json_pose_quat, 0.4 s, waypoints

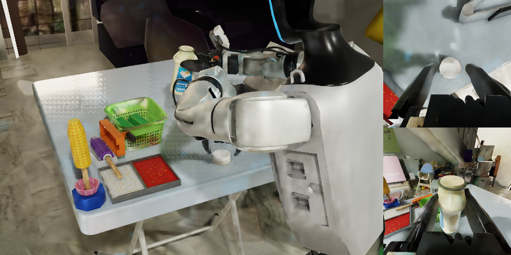R 430 -166 184, 83 56 -3, 56 -83 0, 44. L 259 -107 24, 14 -25 -96, -84 -55 2, 52. Camera -261 594 571, 58 -66 -48, -75 -66 0
{"right": {"position": [0.430, -0.166, 0.184], "rotation": [0.205, -0.685, -0.212, -0.666], "gripper": 0.044}, "left": {"position": [0.259, -0.107, 0.024], "rotation": [0.080, 0.871, -0.469, 0.122], "gripper": 0.052}}

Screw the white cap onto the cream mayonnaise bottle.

{"right": {"position": [0.430, -0.167, 0.184], "rotation": [0.205, -0.685, -0.212, -0.667], "gripper": 0.000}, "left": {"position": [0.260, -0.104, 0.021], "rotation": [0.075, 0.872, -0.469, 0.119], "gripper": 0.000}}
